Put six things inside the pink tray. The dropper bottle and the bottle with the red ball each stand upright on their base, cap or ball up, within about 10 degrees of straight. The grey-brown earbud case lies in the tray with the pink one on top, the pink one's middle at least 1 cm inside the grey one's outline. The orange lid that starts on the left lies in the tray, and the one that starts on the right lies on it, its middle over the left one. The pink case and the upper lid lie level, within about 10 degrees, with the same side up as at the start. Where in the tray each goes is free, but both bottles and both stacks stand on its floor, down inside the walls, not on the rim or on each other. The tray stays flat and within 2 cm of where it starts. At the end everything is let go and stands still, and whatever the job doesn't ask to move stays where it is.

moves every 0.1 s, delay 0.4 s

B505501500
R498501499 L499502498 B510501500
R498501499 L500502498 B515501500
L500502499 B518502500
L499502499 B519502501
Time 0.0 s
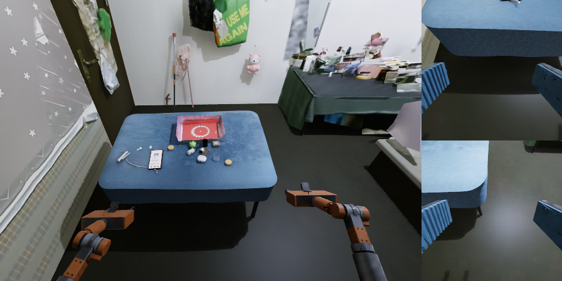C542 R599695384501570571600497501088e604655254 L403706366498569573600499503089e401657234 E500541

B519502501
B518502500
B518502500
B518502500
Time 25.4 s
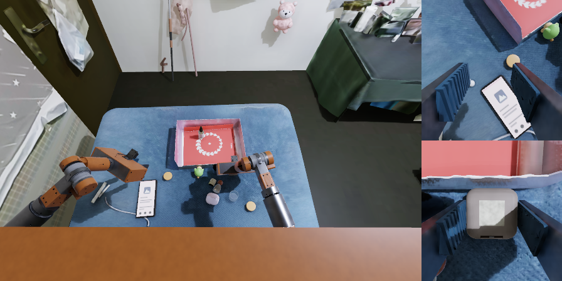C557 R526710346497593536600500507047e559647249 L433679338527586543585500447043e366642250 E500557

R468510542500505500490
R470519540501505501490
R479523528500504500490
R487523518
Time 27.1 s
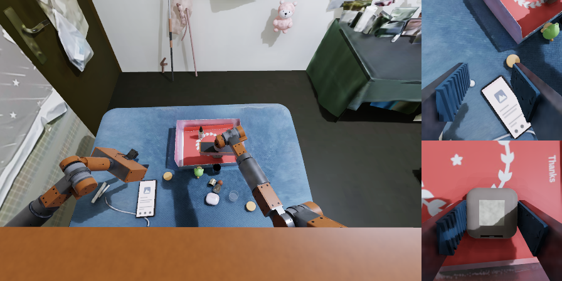C557 R510712369502593537600500497050e548634274 L433679338527586543585500447043e366642250 E500557

hold
R500487500
R500475500
R497470479499504500500
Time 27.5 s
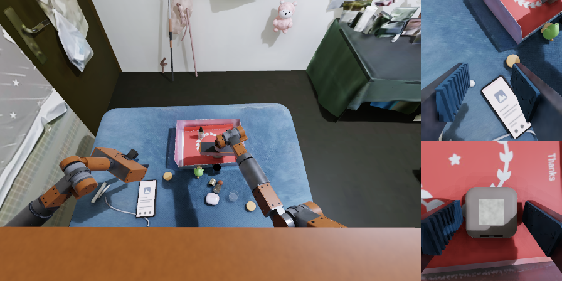C557 R510712369501593537600500496063e548635273 L433679338527586543585500447043e366642250 E500557

R494468457497508500500
R491479444495514501492
R491490437493518502492
R489493436493518503493e489504464
R490495435493518503500e493504465
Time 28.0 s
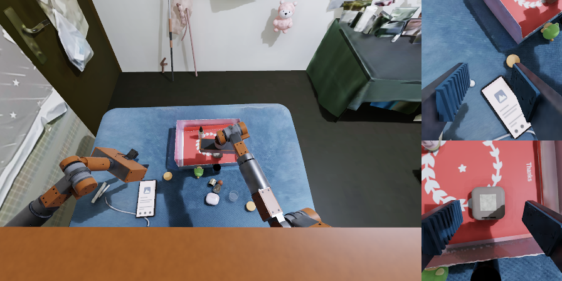C557 R510700360504594534600499491063e545636266 L433679338527586543585500447043e366642250 E500557

R493499446495514502500
R494502455496510502500
R496507473498505501500
R498512489e512508499
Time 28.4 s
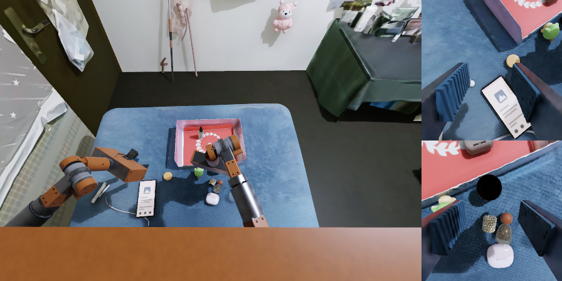C557 R506696332509597522593500463053e539637250 L433679338527586543585500447043e366642250 E500557

R500507496e512508505
R503502501
hold
hold
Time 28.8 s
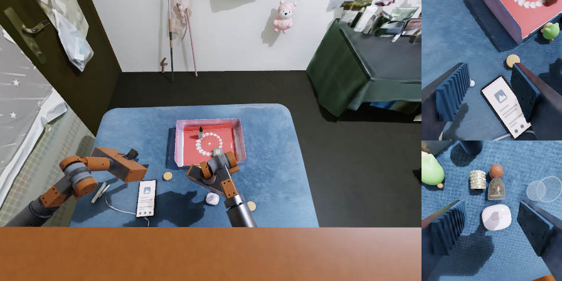C557 R503699319509598518589501454053e537638240 L433679338527586543585500447043e366642250 E500557

hold
R501511500499499500500
R504521500
R505524502500499500500
R503525504500498500500e514507509
R503521503e513506511
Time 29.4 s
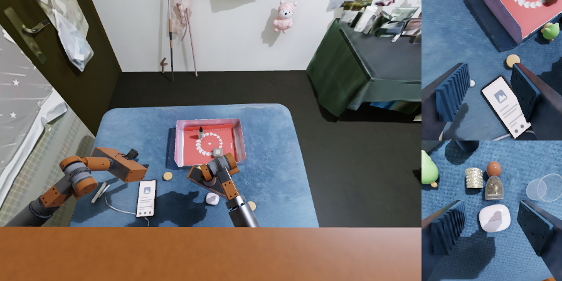C557 R504702319509598518589500455053e541640242 L433679338527586543585500447043e366642250 E500557

R504517504
R502511502
R501507501
R501504501500500500460
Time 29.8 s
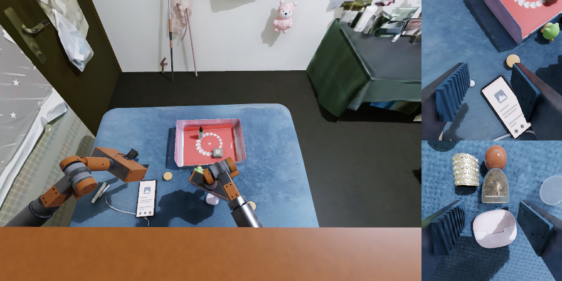C557 R505711320509598518590500457053e544642243 L433679338527586543585500447043e366642250 E500557

R501502500500500500460
R500501500500500500460e504502505
R500500500500500500470e504502505
R501500501500500499471
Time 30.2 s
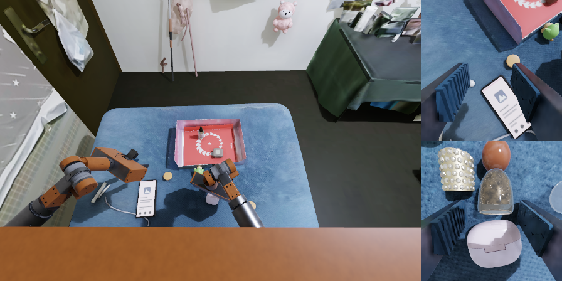C557 R506714321509598518590500457042e546642245 L433679338527586543585500447043e366642250 E500557

R500501500500500500471
hold
hold
hold
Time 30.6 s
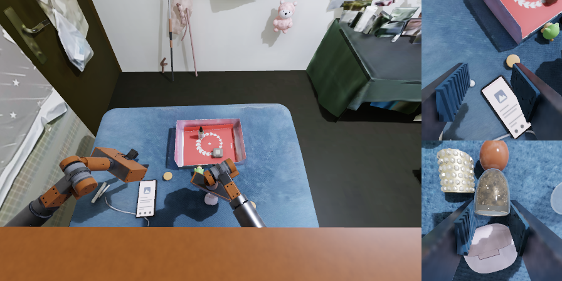C557 R506714321509598518590499457030e547643246 L433679338527586543585500447043e366642250 E500557

hold
R502490502500503500490
R504479504500506500490
R509472510500517500490
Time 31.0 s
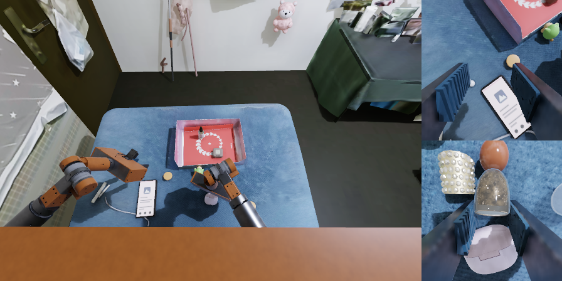C557 R506714321509598518590499456030e546642246 L433679338527586543585500447043e366642250 E500557

R513467516500527500490
R512482519501530501490
R513498520501531501490e497493525
R508514511500527500490e501495522
R504526505500523499490
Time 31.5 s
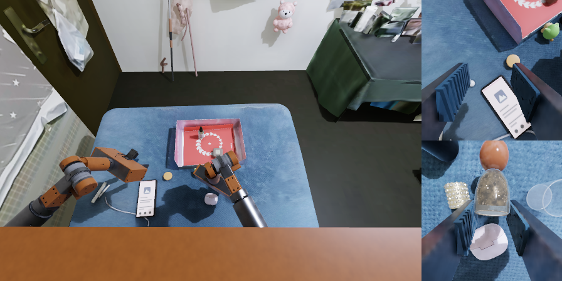C557 R511704324514598514576498435030e544640250 L433679338527586543585500447043e366642250 E500557

R501524500499516500490
R499519500500510500490
R500513500500505500490
R500508499
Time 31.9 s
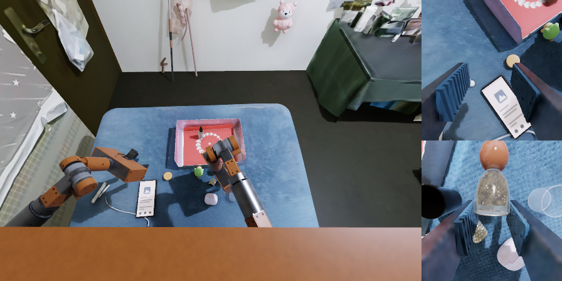C557 R514710330519598508540499408030e541637257 L433679338527586543585500447043e366642250 E500557

R500503500500500500519e508504505
R500500501500500500519e508504505
R502500502501500500515
hold
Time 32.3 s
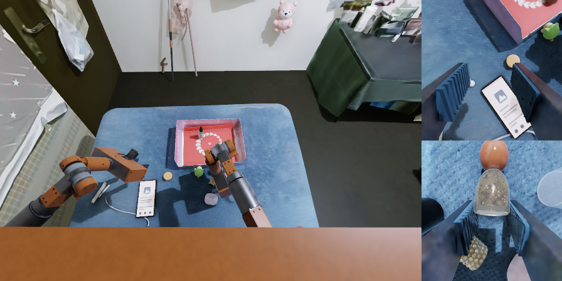C557 R514714330520598506533499406030e541636259 L433679338527586543585500447043e366642250 E500557

hold
hold
R501500500497500506500
R501500500495500513500
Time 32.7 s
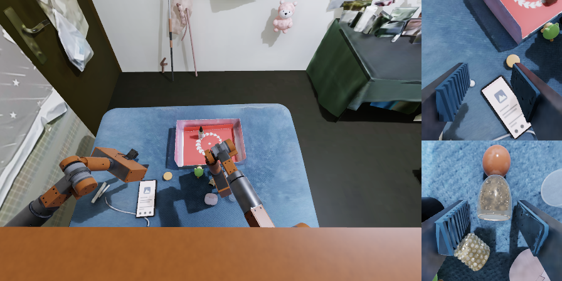C557 R514714330519598507533500406048e543637260 L433679338527586543585500447043e366642250 E500557

R503500501493502521500
R504500500490502527500
R506500502491502527500
R505500502491502525500
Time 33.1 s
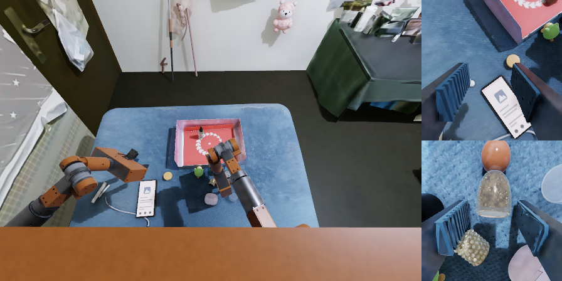C557 R513714330509600503533500406048e546638260 L433679338527586543585500447043e366642250 E500557

R505500501492501522500
R505500501493502520500
R504500501494502518500
R503500501495501515500
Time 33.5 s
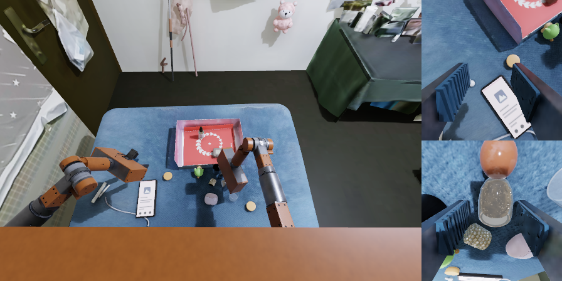C557 R513713330467594489531499405048e555642262 L433679338527586543585500447043e366642250 E500557

R503500501496501511500
R504500501497501509500
R506500501499500505500
R507501502
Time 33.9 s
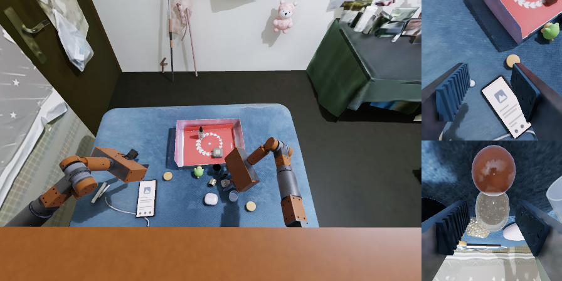C557 R514713330443580481530499405048e562643266 L433679338527586543585500447043e366642250 E500557

R504501502500500500460
R501501501500500500460
R500501500500500500462
R500501500500500500471
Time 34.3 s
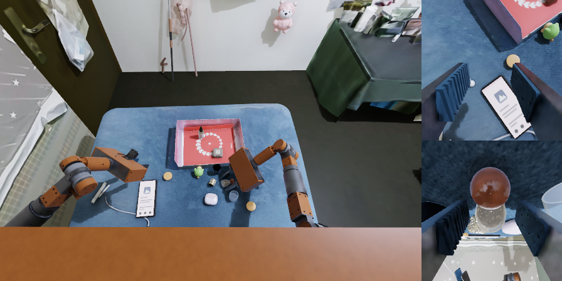C557 R516713330436574480530499405048e565643268 L433679338527586543585500447043e366642250 E500557

R501501500500500500471
R501500500500500500471
hold
hold
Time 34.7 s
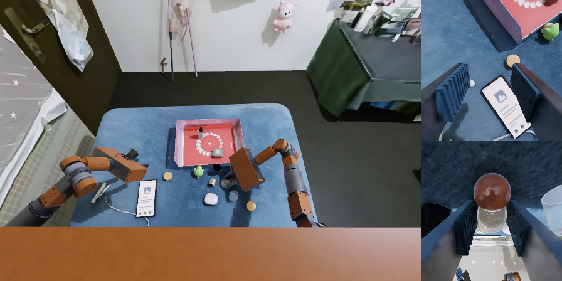C557 R516713330436574479530499405029e566643269 L433679338527586543585500447043e366642250 E500557

R500489500
R500477500
R499468510503496494490
R497463519505491488490
R495472529509485482490
R494485534512481478490
R493491535515480478490
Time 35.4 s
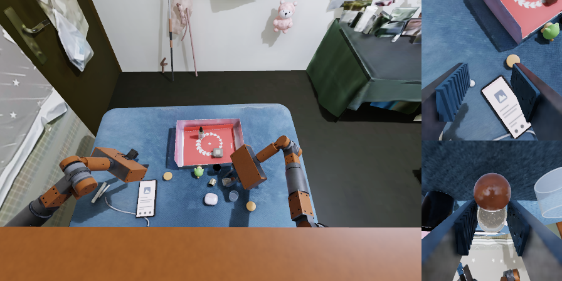C557 R517705331440577478533498406029e564641272 L433679338527586543585500447043e366642250 E500557

R494496533516480479490
R495498531517480480490
R495500531518480481490
R494501530519481483490
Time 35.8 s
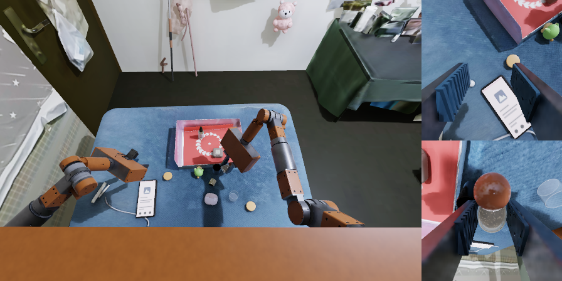C557 R516696345473594482556500417029e558633283 L433679338527586543585500447043e366642250 E500557

R494500529520481484490
R494501528522480485490
R494502529523480487490
R494505528523481489490
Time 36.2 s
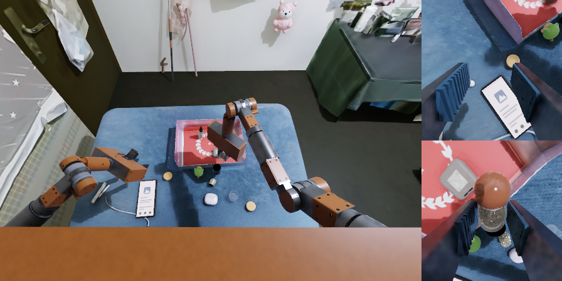C557 R514697359504600506578500437029e552628287 L433679338527586543585500447043e366642250 E500557

R494506529524481491490
R495511528524481493490
R496515527523482494490
R498519520519485497490
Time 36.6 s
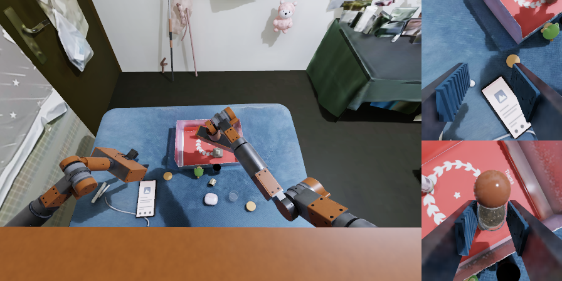C557 R511697373516588544593501464029e552631283 L433679338527586543585500447043e366642250 E500557

R499523512515488498490
R501522506507495499490
R501519501
R500512501
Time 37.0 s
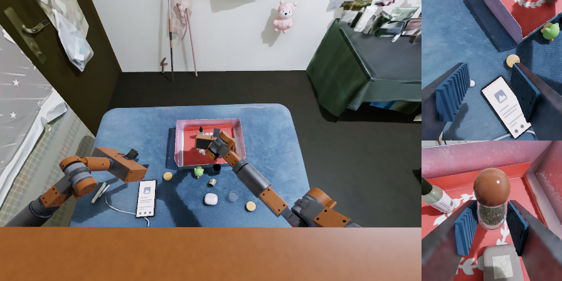C557 R508702386506566575600501492029e558637277 L433679338527586543585500447043e366642250 E500557

R500508500
R500504500
hold
hold
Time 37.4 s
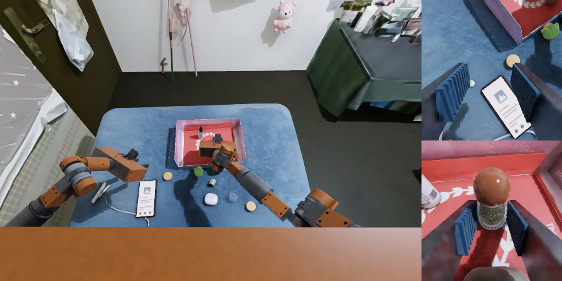C557 R509711387503561579600500496029e560638277 L433679338527586543585500447043e366642250 E500557

hold
R500500499500500499518
R500499500500500499518
R500500500500500500514
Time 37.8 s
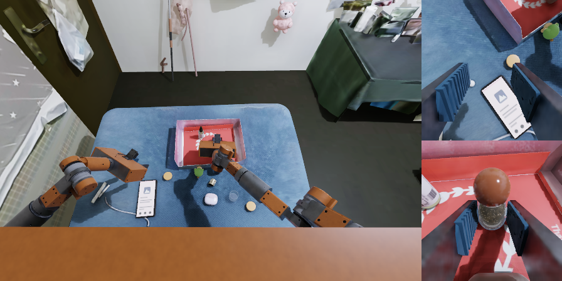C557 R509711387504561579600500496029e559638277 L433679338527586543585500447043e366642250 E500557

hold
hold
hold
R500489494 L509507501498502502505
R500478488 L518513503497504503505
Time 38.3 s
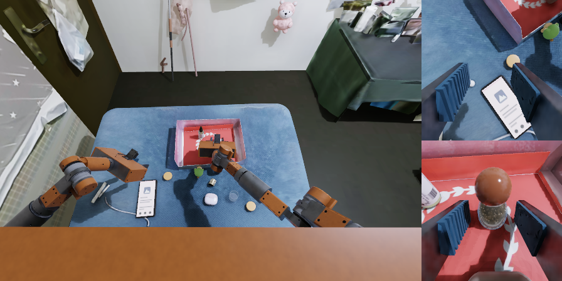C557 R509711387504561579600499496046e560638277 L433679338527586543585500447043e366642251 E500557

R509468478499497501500 L531521505495507503514
R520461469497495501500 L539529505493509505512
R537469467494492500500 L535527505495507504500
R547477467491488499500 L528525505496506503500
R557483471491487498500 L516519502498503501500
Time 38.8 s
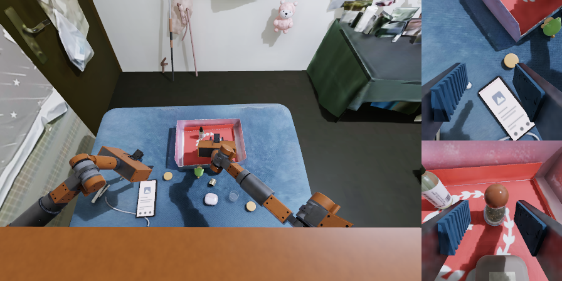C557 R510699380501562578600500499046e570643270 L442687339525590535581501441057e372644257 E500557

R558486472490486498500 L506514501
R560487473490486497500e565495493 L502508500
R559487474491486496500e562490493 L500502499
R558488473491487496500
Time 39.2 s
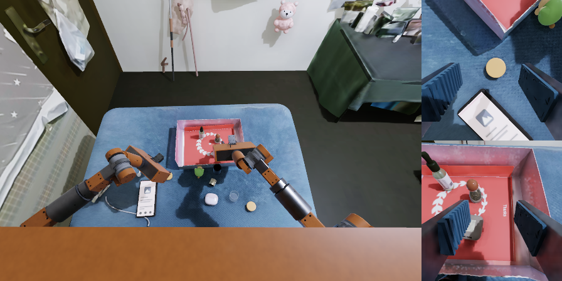C557 R526690367489571569599501515046e591648263 L453696340525592529576500435060e380645264 E500557

R558487473491487496500
R549489480494491496500
R539492485497495497500
R527494487498497498500
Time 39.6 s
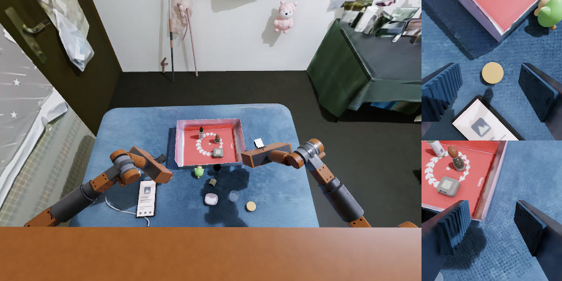C557 R550685352478583552593501537046e618645260 L453698340524592529576500436060e381645263 E500557

R521496491
R510498495
R503500499
hold
